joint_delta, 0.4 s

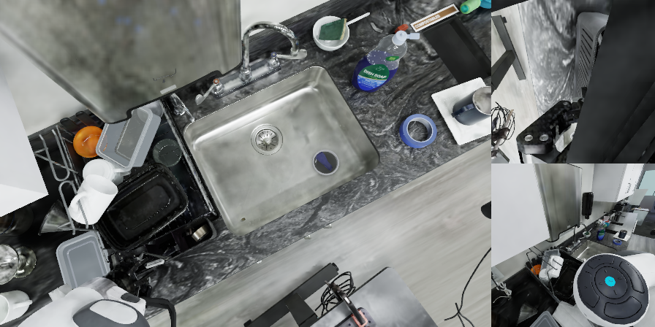R joints 38 25 -9 -109 -17 129 136, 567 251 182, 11 -27 -96, 98 -11 14, 29. Camera 491 14 975, 19 -12 -97, -56 -83 0

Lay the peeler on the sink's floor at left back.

R500502500507500496503501
